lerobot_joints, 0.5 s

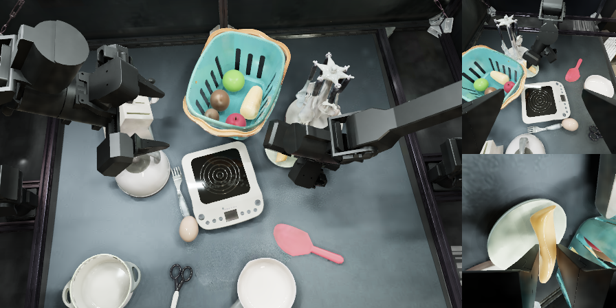R joints 0 95 46 -14 24 -84, 96 -124 38, 44 38 -81, 15 86 49, 15. L joints 0 71 80 -48 0 0, 31 118 312, 6 -77 -64, -100 -8 1, 86. Camera -251 23 823, 39 -2 -92, -7 -100 -1
{"right_j1.pos": -0.3, "right_j2.pos": 95.3, "right_j3.pos": 46.3, "right_j4.pos": -14.0, "right_j5.pos": 24.5, "right_j6.pos": -84.0, "right_grip.pos": 18, "left_j1.pos": 0.2, "left_j2.pos": 71.3, "left_j3.pos": 79.8, "left_j4.pos": -48.0, "left_j5.pos": 0.3, "left_j6.pos": 0.0, "left_grip.pos": 100}

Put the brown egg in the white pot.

{"right_j1.pos": -0.4, "right_j2.pos": 95.6, "right_j3.pos": 45.6, "right_j4.pos": -12.8, "right_j5.pos": 24.1, "right_j6.pos": -83.8, "right_grip.pos": 41, "left_j1.pos": 0.2, "left_j2.pos": 71.3, "left_j3.pos": 79.8, "left_j4.pos": -48.0, "left_j5.pos": 0.3, "left_j6.pos": 0.0, "left_grip.pos": 100}
